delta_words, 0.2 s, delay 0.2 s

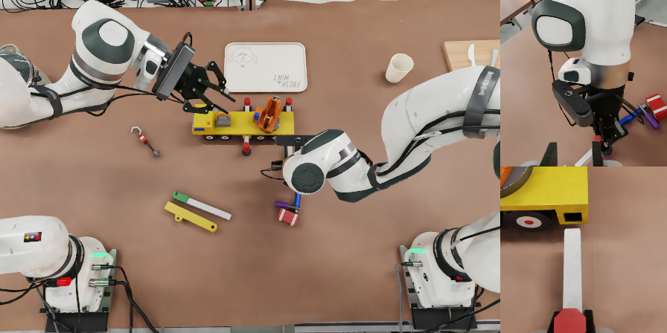R 117 993 378, 0 89 45, 100 0 -1, 20. L -66 704 424, 79 54 -29, -53 38 -76, 30. Camera 1033, -1 94 35, 100 1 0

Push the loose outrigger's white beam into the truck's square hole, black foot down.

R away 8 tipaway 1 close 20 L right 2 up 2 away 1 tipaway 0 close 1
